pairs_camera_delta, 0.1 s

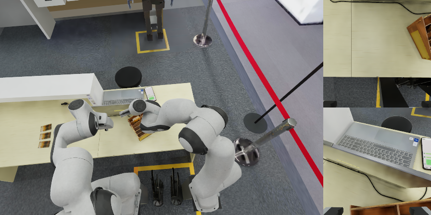R -189 17 1153, -26 9 96, 88 -38 28, 61. L -371 134 993, 4 53 85, 99 -11 2, 78. Camera 1253, -2 -50 -87

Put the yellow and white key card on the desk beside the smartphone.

R: position x=+9 y=+23 z=+5 rotation rx=-0.6 ry=+1.1 rz=-4.5 grip=+10 | L: position x=+0 y=+0 z=+0
